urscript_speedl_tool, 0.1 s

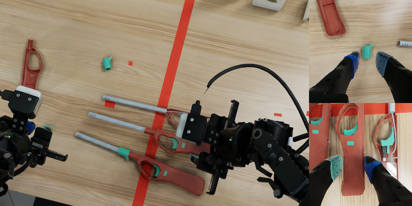R 77 867 175, -48 87 14, 29 1 96, 29. L -213 859 206, 16 86 48, 95 0 -32, 24. Camera 902, 0 96 29, 100 0 0

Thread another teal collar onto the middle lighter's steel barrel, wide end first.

speedl(in_tool([0.000, 0.000, 0.000, 0.00, 0.00, 0.00]), a=5) # right
rq_move(207) # right
speedl(in_tool([-0.043, 0.004, 0.070, 0.04, -0.01, -0.05]), a=5) # left
rq_move(187) # left
